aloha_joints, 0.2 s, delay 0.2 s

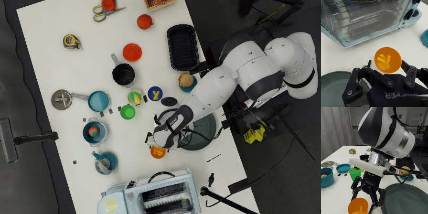R joints -15 40 26 -115 76 162 50, 626 157 66, 32 57 -76, 87 -49 -1, 89. Camera 586 53 1369, -3 -8 -100, -95 32 0
[-0.264, 0.690, 0.454, -2.007, 1.326, 2.826, 0.877, 1.00]

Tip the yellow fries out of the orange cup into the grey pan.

[-0.240, 0.725, 0.436, -1.968, 1.300, 2.837, 0.905, 1.00]
